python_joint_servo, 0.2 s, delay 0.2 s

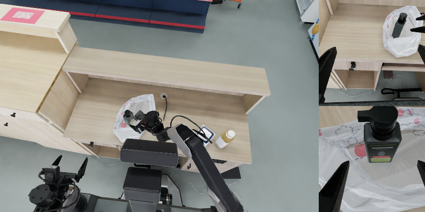R joints 45 145 -88 -36 7 -18, 423 123 117, 47 75 -48, 85 -53 0, 84. L joints -1 1 -1 0 0 -1, 137 336 294, 96 -2 -26, -1 -100 5, 106. Camera 9 -28 1030, 50 2 -87, 7 -100 2
right.servo_j([0.794, 2.527, -1.537, -0.626, 0.129, -0.320])
right.gripper.move(0.084)
left.servo_j([-0.011, 0.016, -0.016, -0.004, 0.000, -0.012])
left.gripper.move(0.106)

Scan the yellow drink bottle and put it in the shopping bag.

right.servo_j([0.800, 2.327, -1.126, -0.899, 0.007, -0.246])
right.gripper.move(0.085)
